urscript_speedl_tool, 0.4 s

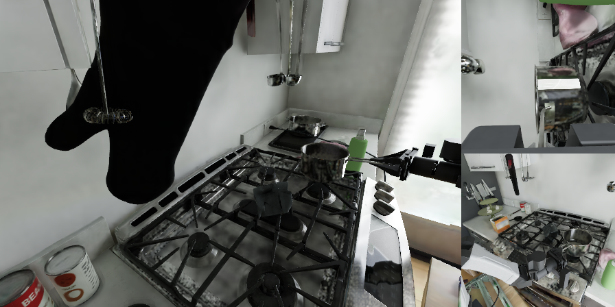R 467 332 607, -63 10 77, 6 100 -8, 10. Camera 508, -1 43 90, 100 2 0

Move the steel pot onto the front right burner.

speedl(in_tool([-0.001, 0.007, 0.000, -0.01, 0.00, 0.00]), a=5)
rq_move(255)
